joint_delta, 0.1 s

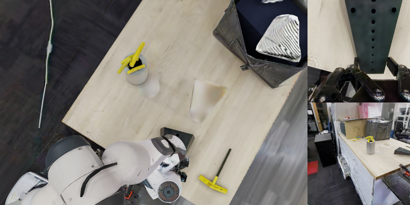R joints -5 20 -22 -152 86 164 53, 310 -214 49, 20 7 -98, 27 -96 -1, 65. Camera 280 -167 1435, 17 11 -98, 52 -86 -1

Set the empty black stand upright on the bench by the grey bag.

R507463495474493520524460
